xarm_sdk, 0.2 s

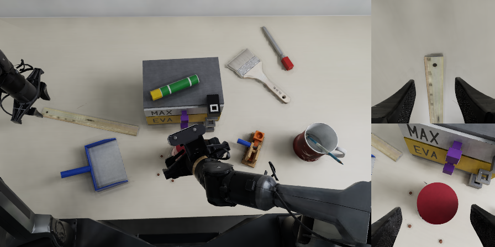R 199 -31 130, 51 22 -83, 39 -92 0, 88. L 372 400 55, -1 -9 -100, 97 -24 1, 51. Camera -3 -2 848, 36 -3 -93, -3 -100 2
right.set_servo_cartesian([199.3, -30.6, 130.2, 179.7, -33.9, 23.4])
right.set_gripper_position(752)
left.set_servo_cartesian([371.5, 399.8, 55.3, 179.6, 5.0, 76.0])
left.set_gripper_position(437)

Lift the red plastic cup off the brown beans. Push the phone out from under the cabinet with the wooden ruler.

right.set_servo_cartesian([207.0, -30.5, 112.6, 179.8, -33.2, 23.3])
right.set_gripper_position(748)
left.set_servo_cartesian([370.1, 400.5, 34.3, 178.9, 4.7, 76.1])
left.set_gripper_position(429)
